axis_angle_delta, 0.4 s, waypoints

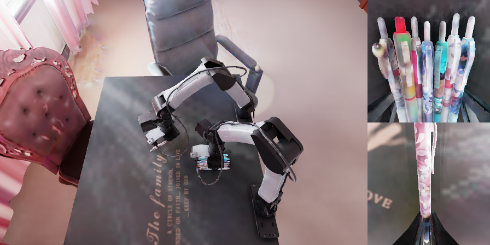R 370 -91 39, -8 -3 -100, 55 -84 -2, 10. L 176 15 14, -1 1 -100, 0 -100 -1, 75. Camera 316 455 948, -1 -57 -82, -100 2 0

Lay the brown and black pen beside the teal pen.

right position: 1.2 0.4 1.7; rotation: 0.33 -0.94 0.00 3.6; gripper: 0.4
left position: 0.0 0.0 0.0; gripper: 8.2
